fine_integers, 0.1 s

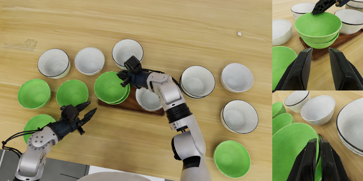R 377 74 90, 29 80 -52, 83 -48 -27, 5. L 248 144 93, 76 -53 -38, -57 -82 1, 25. Camera 123 -20 693, 32 5 -95, 15 -99 0
37656,7432,9022,-20430,-9853,-9081,505,24794,14440,9349,22516,-6982,15102,2510

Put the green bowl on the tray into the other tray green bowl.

37642,7438,8154,-20560,-9887,-8979,0,25783,13935,7357,23106,-7062,14477,2431
